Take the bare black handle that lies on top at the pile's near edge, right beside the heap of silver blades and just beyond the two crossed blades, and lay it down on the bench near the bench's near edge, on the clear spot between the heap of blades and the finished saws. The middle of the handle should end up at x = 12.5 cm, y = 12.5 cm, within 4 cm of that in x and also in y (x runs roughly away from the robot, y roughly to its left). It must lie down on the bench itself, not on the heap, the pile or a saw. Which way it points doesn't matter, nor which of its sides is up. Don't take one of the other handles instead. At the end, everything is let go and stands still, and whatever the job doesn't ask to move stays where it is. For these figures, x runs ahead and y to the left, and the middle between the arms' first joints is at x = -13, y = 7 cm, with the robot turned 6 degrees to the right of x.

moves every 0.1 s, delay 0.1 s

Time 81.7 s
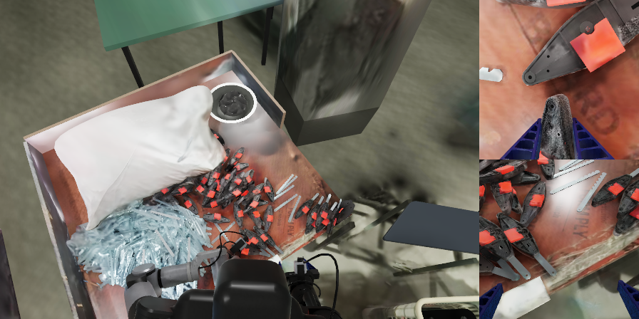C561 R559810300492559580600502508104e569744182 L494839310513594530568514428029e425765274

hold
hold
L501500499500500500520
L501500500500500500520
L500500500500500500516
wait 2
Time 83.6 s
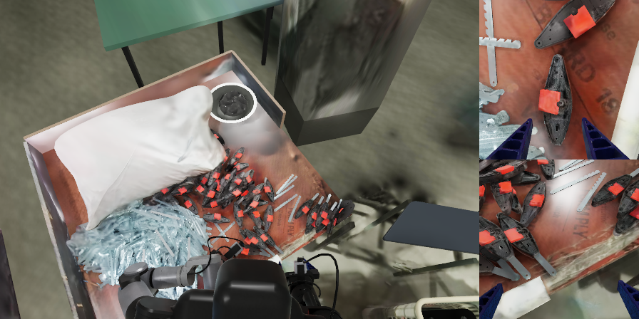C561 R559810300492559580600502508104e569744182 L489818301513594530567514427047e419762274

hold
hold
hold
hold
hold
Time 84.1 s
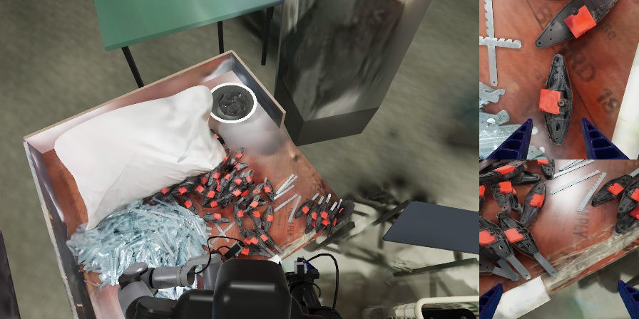C561 R559810300492559580600502508104e569744182 L489818301513594530567514427047e419762274

hold
hold
hold
hold
hold
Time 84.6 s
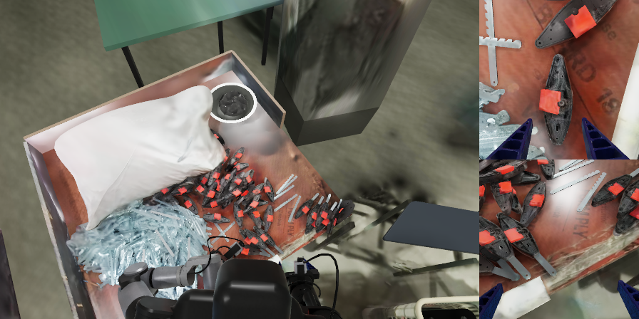C561 R559810300492559580600502508104e569744182 L489818301513594530567514427047e419762274

hold
hold
hold
hold
hold
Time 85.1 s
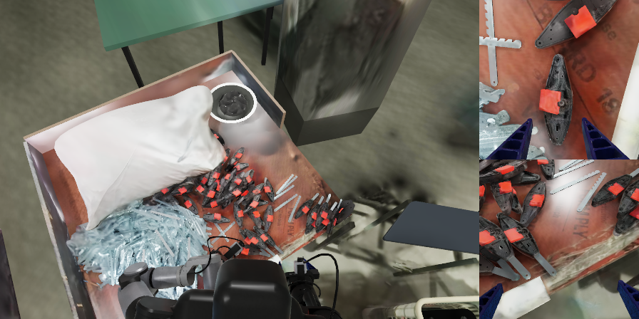C561 R559810300492559580600502508104e569744182 L489818301513594530567514427047e419762274

done
